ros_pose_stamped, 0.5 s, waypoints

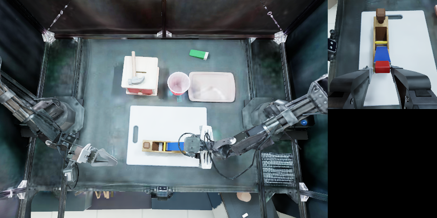R -132 -104 137, 3 56 -82, 100 -6 0, 26. L -194 165 226, -39 -90 -22, -11 -19 98, 36. Camera -176 -12 974, 23 1 -97, 1 -100 -1
right_pose: {position: {x: -0.1322, y: -0.1043, z: 0.1373}, orientation: {x: -0.694, y: -0.657, z: -0.216, w: 0.202}}
right_gripper: {position: 0.0256}
left_pose: {position: {x: -0.1942, y: 0.1651, z: 0.2262}, orientation: {x: 0.761, y: -0.169, z: -0.119, w: 0.615}}
left_gripper: {position: 0.0359}

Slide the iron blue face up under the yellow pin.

right_pose: {position: {x: -0.1320, y: -0.0917, z: 0.1300}, orientation: {x: -0.694, y: -0.656, z: -0.215, w: 0.204}}
right_gripper: {position: 0.0000}
left_pose: {position: {x: -0.1943, y: 0.1651, z: 0.2261}, orientation: {x: 0.761, y: -0.169, z: -0.119, w: 0.615}}
left_gripper: {position: 0.0365}
